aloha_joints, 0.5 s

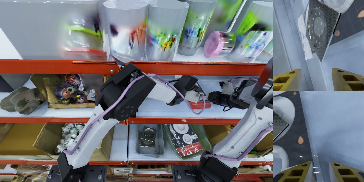R joints -39 112 52 7 -35 -16, 386 -423 333, 75 13 -65, -7 -96 -27, 20. L joints -55 134 92 11 -23 77, 406 -239 388, 77 -42 -48, -42 24 -88, 37. Camera -96 22 874, 70 -2 -72, 0 -100 2
[-0.962, 2.335, 1.600, 0.183, -0.405, 1.348, 0.39, -0.689, 1.946, 0.914, 0.116, -0.615, -0.278, 0.21]

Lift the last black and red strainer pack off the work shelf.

[-0.916, 2.497, 1.749, 0.185, -0.374, 1.370, 0.36, -0.689, 1.946, 0.915, 0.113, -0.614, -0.277, 0.20]
